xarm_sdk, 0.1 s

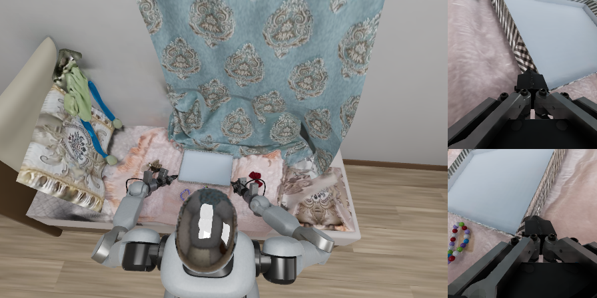R 517 -73 20, 65 51 -56, 36 -86 -37, 0. L 534 270 25, 61 -56 -56, -43 -83 35, 0. Camera -117 -31 1390, 54 1 -84, 6 -100 3
right.set_servo_cartesian([517.1, -73.2, 20.4, -146.8, -48.0, -3.0])
right.set_gripper_position(0)
left.set_servo_cartesian([534.2, 270.4, 24.8, 148.0, -48.7, -2.5])
left.set_gripper_position(0)

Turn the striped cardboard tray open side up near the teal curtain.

right.set_servo_cartesian([514.9, -76.3, 18.3, -146.5, -48.0, -2.8])
left.set_servo_cartesian([530.5, 272.4, 21.9, 146.8, -48.3, -2.5])
